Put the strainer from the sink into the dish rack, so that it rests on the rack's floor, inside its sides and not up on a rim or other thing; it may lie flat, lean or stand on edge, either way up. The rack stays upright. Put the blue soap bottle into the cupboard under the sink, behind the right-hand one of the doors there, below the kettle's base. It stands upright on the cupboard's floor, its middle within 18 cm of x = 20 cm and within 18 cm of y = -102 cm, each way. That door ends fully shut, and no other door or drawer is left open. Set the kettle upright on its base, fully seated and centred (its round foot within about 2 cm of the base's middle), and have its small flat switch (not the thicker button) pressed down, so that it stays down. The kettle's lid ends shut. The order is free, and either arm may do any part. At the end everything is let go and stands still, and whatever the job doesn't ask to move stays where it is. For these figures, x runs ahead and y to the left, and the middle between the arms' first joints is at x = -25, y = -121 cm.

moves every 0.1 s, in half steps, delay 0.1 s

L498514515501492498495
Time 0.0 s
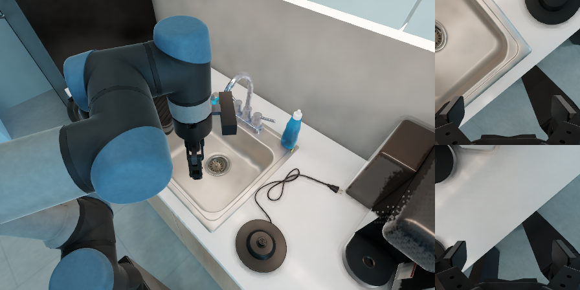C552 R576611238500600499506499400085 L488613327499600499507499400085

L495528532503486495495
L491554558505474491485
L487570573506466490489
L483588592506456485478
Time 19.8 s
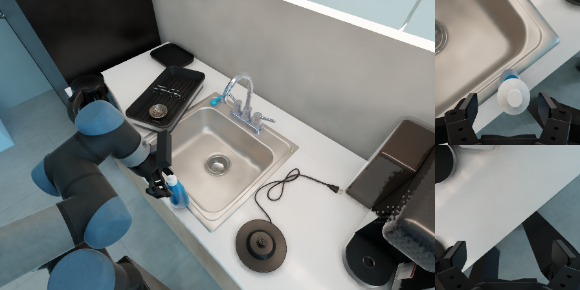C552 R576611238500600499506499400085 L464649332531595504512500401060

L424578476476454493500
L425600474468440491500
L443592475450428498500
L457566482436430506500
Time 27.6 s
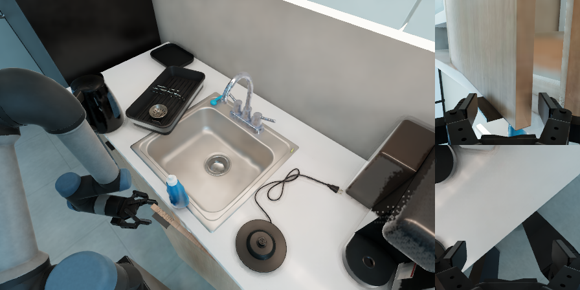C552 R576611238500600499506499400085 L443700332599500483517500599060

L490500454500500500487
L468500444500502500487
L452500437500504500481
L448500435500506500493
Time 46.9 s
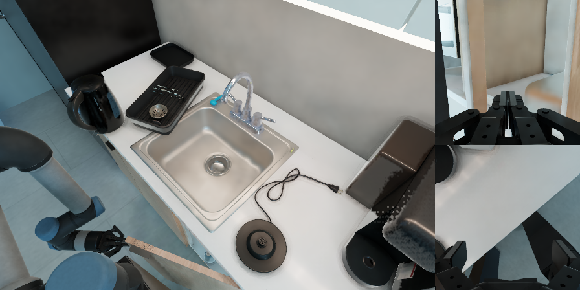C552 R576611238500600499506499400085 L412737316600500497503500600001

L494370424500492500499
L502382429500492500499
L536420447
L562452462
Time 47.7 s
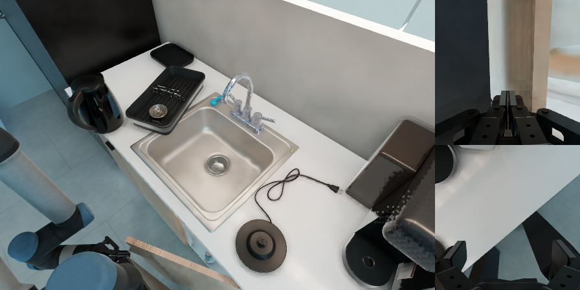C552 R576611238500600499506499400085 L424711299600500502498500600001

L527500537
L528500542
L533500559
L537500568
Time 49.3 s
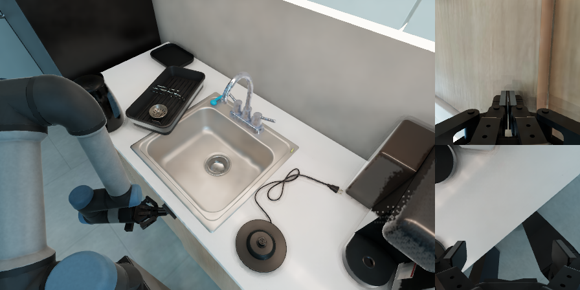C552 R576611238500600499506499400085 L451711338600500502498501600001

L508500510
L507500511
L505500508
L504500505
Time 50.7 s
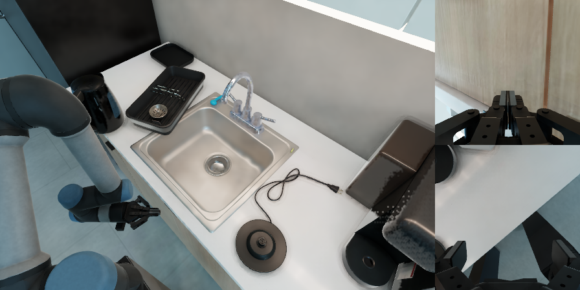C552 R576611238500600499506499400085 L439706335600500496504500600001

L414414505542524515514
L443410522557522522506
L469410537569520525511
L473412538569518525500
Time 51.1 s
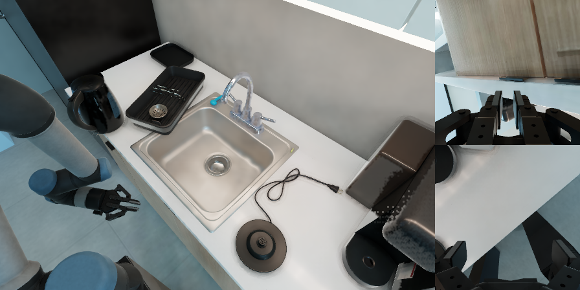C552 R576611238500600499506499400085 L427692337598512485518475595010

L474414536570518523510
L474414536569520525506
L474414536570520523511
L476412537569520525506
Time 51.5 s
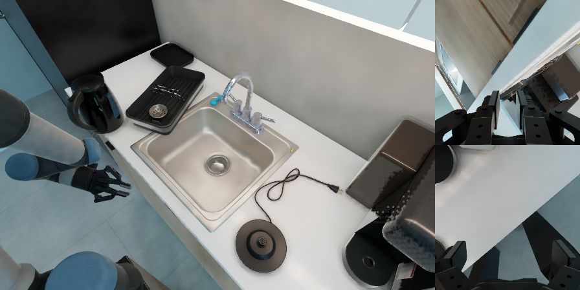C552 R576611238500600499506499400085 L422676344593534484534441573018

L470412543568520526511
L465410547568520531506
L449408556562524537511
L438406561559526542506
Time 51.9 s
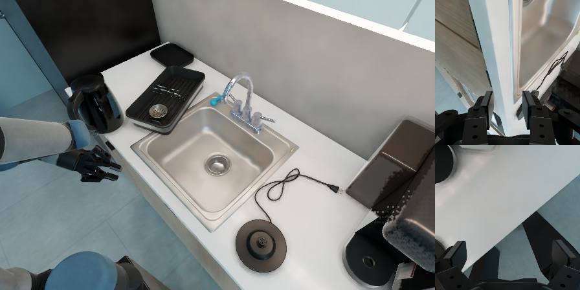C552 R576611238500600499506499400085 L416660351583555491554425538030

L422404570550528548512
L416406571547528551506
L411406575543526553512
L411408575543526553506
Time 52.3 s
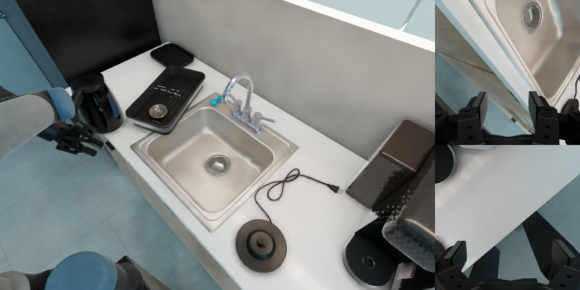C552 R576611238500600499506499400085 L403643363562578500578438504042

L411406575543526553512
L411406575542526555506
L415416585537524552510
L418428591532522549505
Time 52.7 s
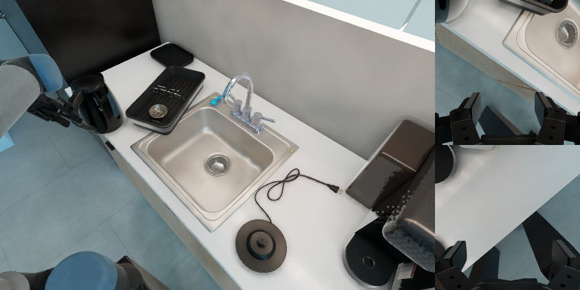C552 R576611238500600499506499400085 L387627377534593515593469478054

L432458599517514538506
L443480604507508532500
L459506606496502523500
L465516602492500518500
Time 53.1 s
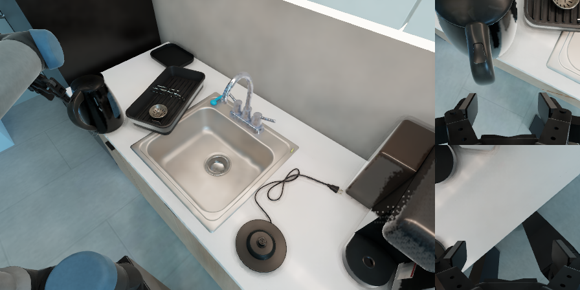C552 R576611238500600499506499400085 L375620394513597522595494468060

L475522583488498512500
L480518565490498508500
L490512533495498504500
L495506516
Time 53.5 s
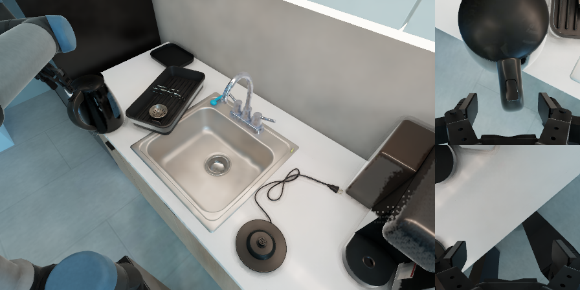C552 R576611238500600499506499400085 L371623408506598517595500468060

hold
hold
hold
L506518506500496500500
L511532509500490500500
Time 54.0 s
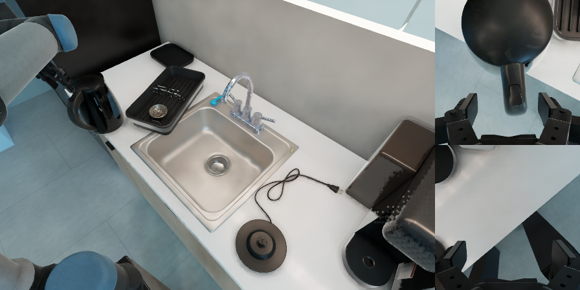C552 R576611238500600499506499400085 L370623409505598517595500469060

L514548511499486502500
L514552511499486502500
L511552509498490499500
L507550509
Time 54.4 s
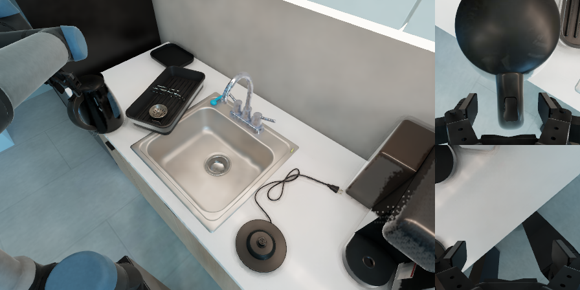C552 R576611238500600499506499400085 L373630412504598517597501476060

L501542505
L501538503
L502528501
L502524501
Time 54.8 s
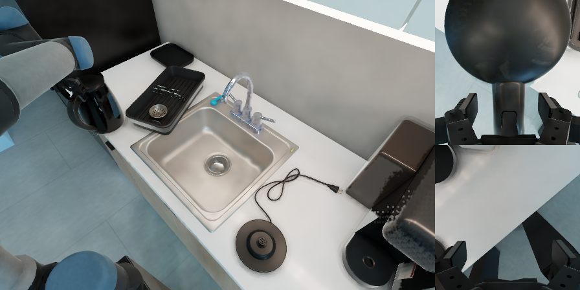C552 R576611238500600499506499400085 L373637413504598517597500478060

L502516501
L500512500
L501508498499500502460
L499508497499500502460
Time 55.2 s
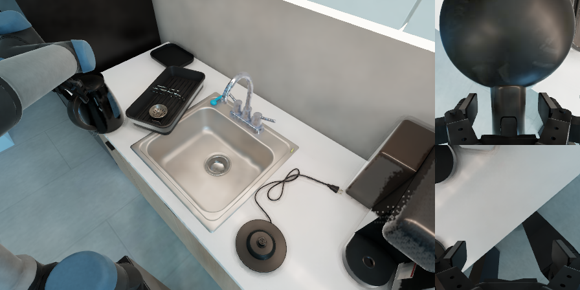C552 R576611238500600499506499400085 L373639413504598517597500478059

L499506497499500502460
L498504499500500500460
L500504500500500500469
L501504498500500500469
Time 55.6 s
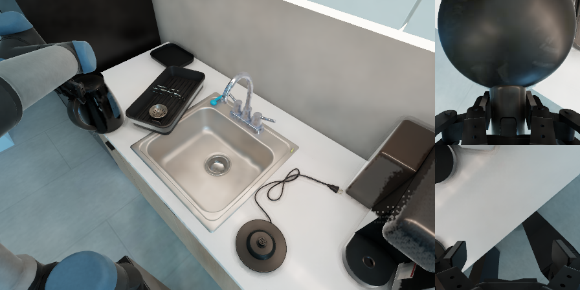C552 R576611238500600499506499400085 L373639413503598517597500478031

L499502497498500499469
hold
hold
hold
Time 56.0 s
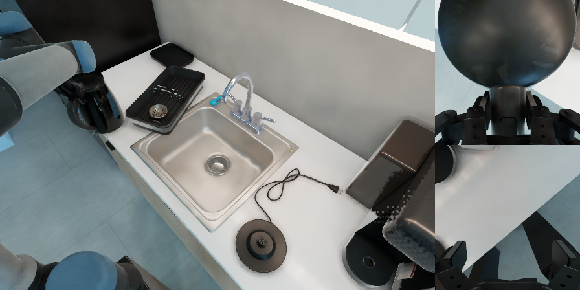C552 R576611238500600499506499400085 L373639413504599517597500478031

hold
L493486500
L486470501
L481446500503500499490
L481432500507502500490
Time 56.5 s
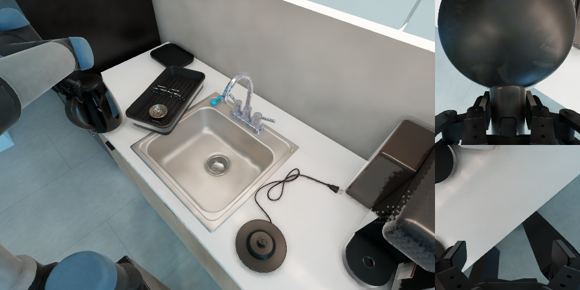C552 R576611238500600499506499400085 L372637413504599516597500478031

L485402498513506498490
L488382497515510497490
L512372484516516496490
L532380473516520496490
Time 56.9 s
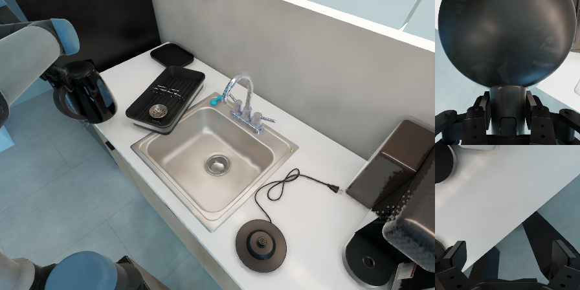C552 R576611238500600499506499400085 L370622412506597521596500473031

L577414448514528496490
L606446435508534498490
L630476421504538500490
L632482422503538499490
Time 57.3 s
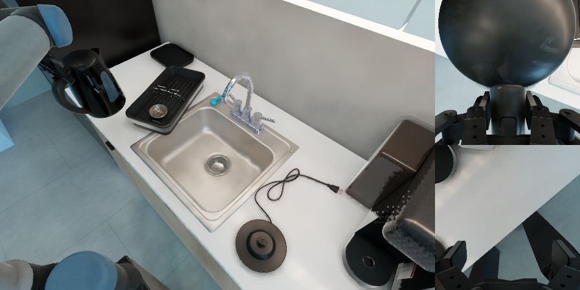C552 R576611238500600499506499400085 L384610403512596525590500457031

L633486421503538499490
L632486422503538499490
L632488422503538499490
L633488421503538499490
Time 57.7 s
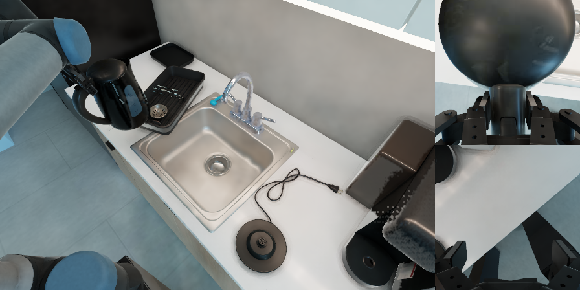C552 R576611238500600499506499400085 L408608388518596522578500437031

L633490421501538498490
L631490419502538501490
L631490419502538501490
L631490419503538499490
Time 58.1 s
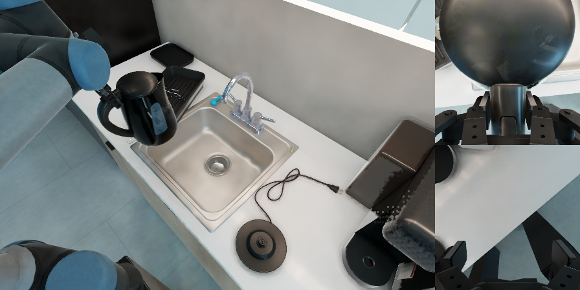C552 R576611238500600499506499400085 L431608374523596517561500420031

L629492418501538498490
L629496416501540498490
L626498412501546498490
L624502408501550498490
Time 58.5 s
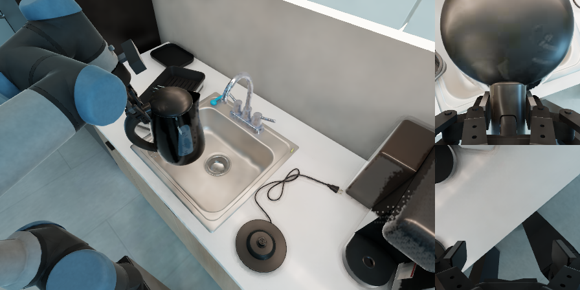C552 R576611238500600499506499400085 L455608359526596511539500408031

L620504406501552498490
L618508402500554500490
L616508401501556498490
L616508401501556498490
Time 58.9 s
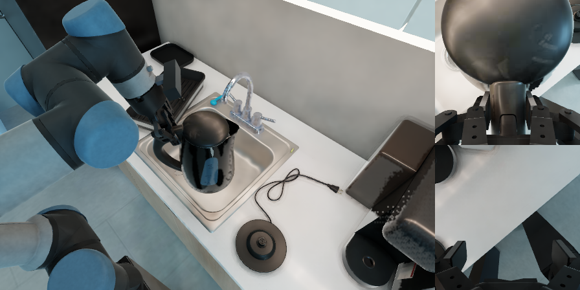C552 R576611238500600499506499400085 L479610340528596500503499400031

L618508402501556498490
L618508402501556498490
L611512406501552498490
L606514411501548498490
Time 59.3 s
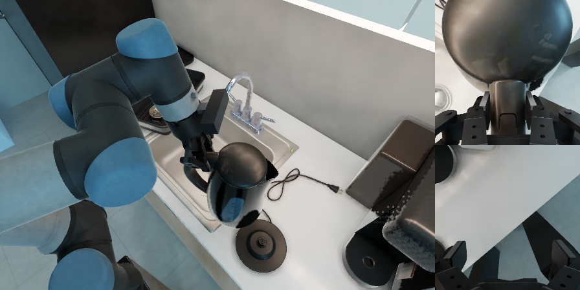C552 R576611238500600499506499400085 L500613322527596491469500405031

L585524427500536500490
L568530440500526500490
L548532454499516497490
L540530463499512497490
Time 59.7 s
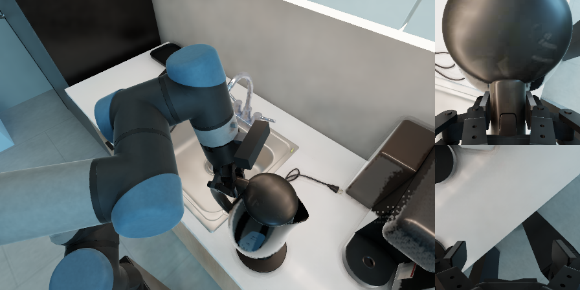C552 R576611238500600499506499400085 L512618312525596486453500412031

L522516478499506497490
L511504490
L503496499
L503496499
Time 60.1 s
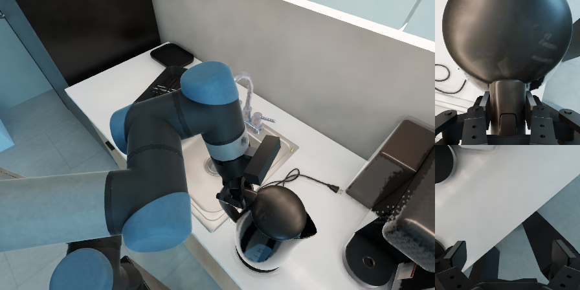C552 R576611238500600499506499400085 L515621308525596485450500414031

L503496499
L501494498
L502496501
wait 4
L504518498
L506536497502502501490
L508552495
L506552497
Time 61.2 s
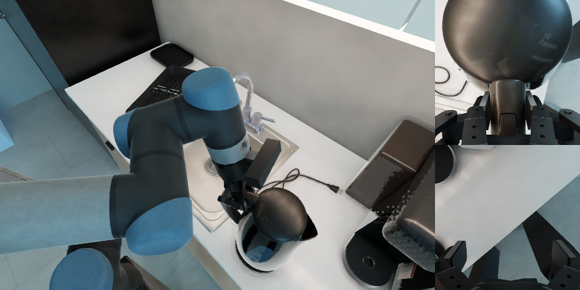C552 R576611238500600499506499400085 L517624308525596485449500414031

L501548498
L500542500
L498532499
L498524499
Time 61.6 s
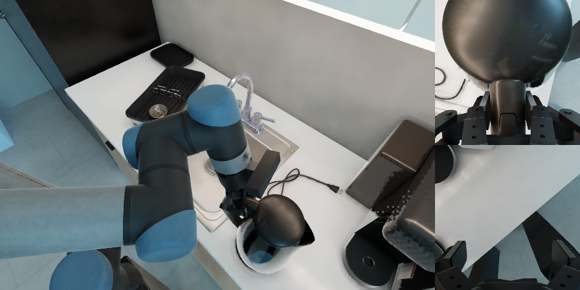C552 R576611238500600499506499400085 L517631307525596486449501414031

L497514501502500501524
L497510501502500501524
L497508501502500501524
L497508498499500502517
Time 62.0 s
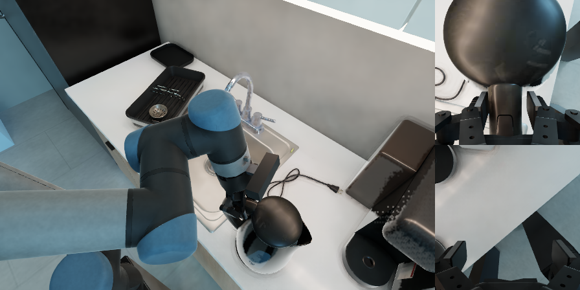C552 R576611238500600499506499400085 L518633307526596486449501414044

L496508500499500502506
L496508500
L497506501
L497504501
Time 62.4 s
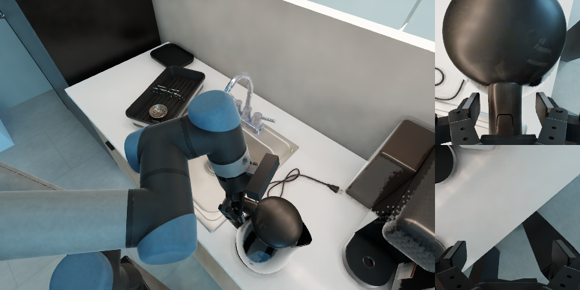C552 R576611238500600499506499400085 L517633307526596486449501414055

L498504499
hold
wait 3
L494480503
L488458509
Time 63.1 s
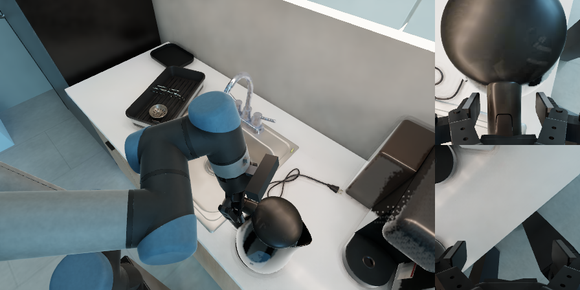C552 R576611238500600499506499400085 L517634307525596486449501414055

L463436523495500492500
L442430535490498485500
L416468548482498468495
L407510555476498458495
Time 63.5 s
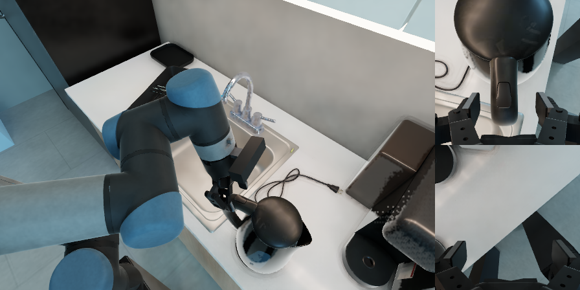C552 R576611238500600499506499400085 L509624311530594482449500414055

L414564551470500448489
L430580544469500447494
L460602525470500448489
L481606512472500449494
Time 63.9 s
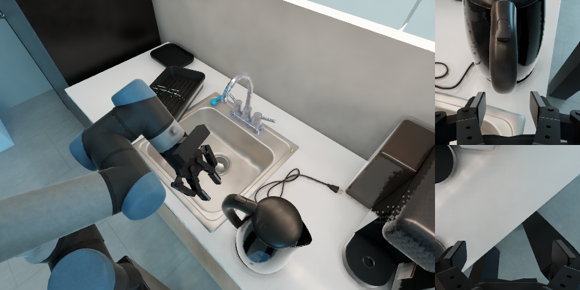C552 R576611238500600499506499400085 L495635320557575467449500414044

L508606495476500458491
L518598490479500464500
L532584482485500477494
L536574479490500485500
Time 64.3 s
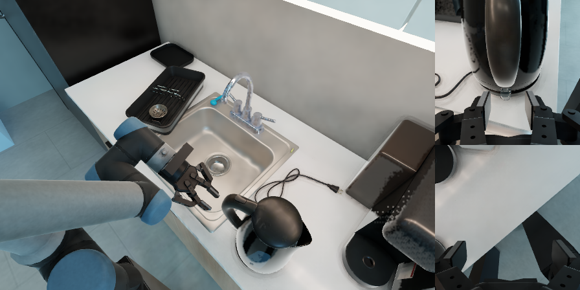C552 R576611238500600499506499400085 L496653319573553457449500414035

L537556477495500492500
L534548478
L520526486
L510512494
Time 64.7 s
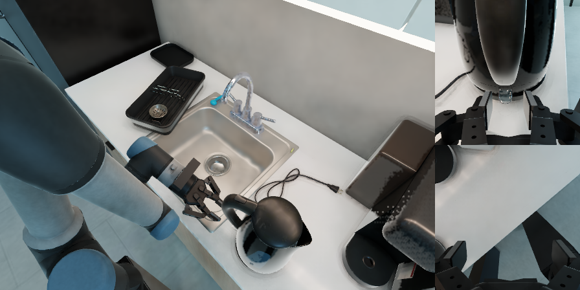C552 R576611238500600499506499400085 L503664315576548456449500414032

hold
hold
hold
L508508498498500499484
L516518496498500499484
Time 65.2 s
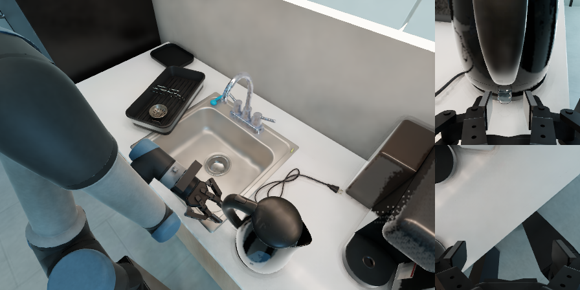C552 R576611238500600499506499400085 L503665315576548456449500414031

L523524493498500499472
L525524494501500498486
L522520494500500500485
L517516494
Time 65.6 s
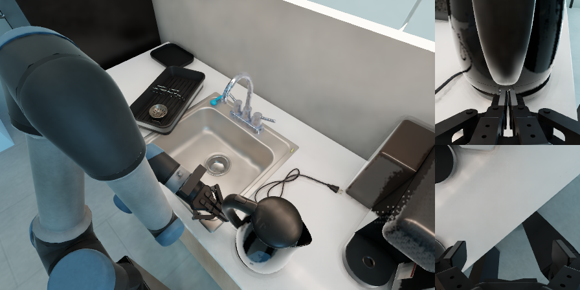C552 R576611238500600499506499400085 L506668314576547455449500414003

L515512495
L515514495
L514514496
L512512495
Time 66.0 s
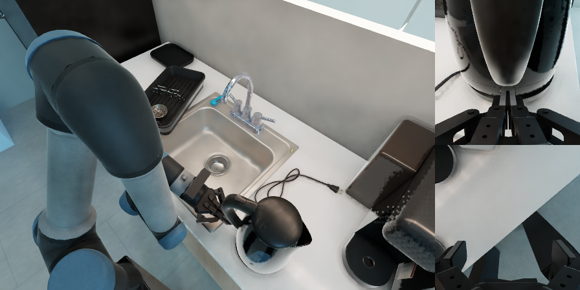C552 R576611238500600499506499400085 L509671313576547455449499414001

L508510498
L505510499
L504510500
L504510500
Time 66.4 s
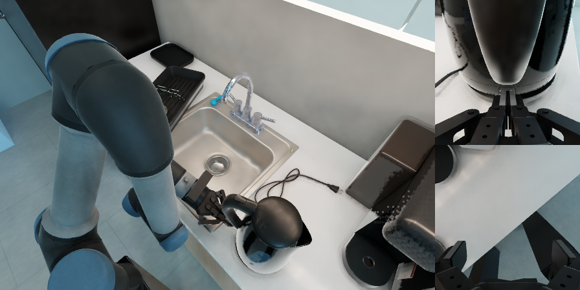C552 R576611238500600499506499400085 L510673312576547455449499414001

L504508500
L503508502
L503508502
L503508502
